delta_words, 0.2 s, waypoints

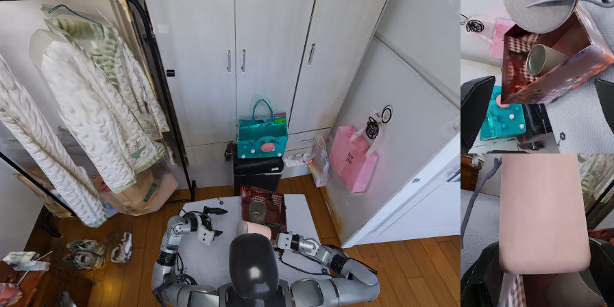R 116 893 341, -92 19 34, 24 -42 87, 62. L -35 851 367, 87 44 24, -24 79 -56, 81. Camera 1063, -1 77 63, 100 1 0

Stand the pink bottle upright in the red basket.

R left 16 up 2 near 1 tipaway 3 ccw 3 tipright 2 close 7 L right 18 up 5 near 17 cw 5 tipleft 1 open 1
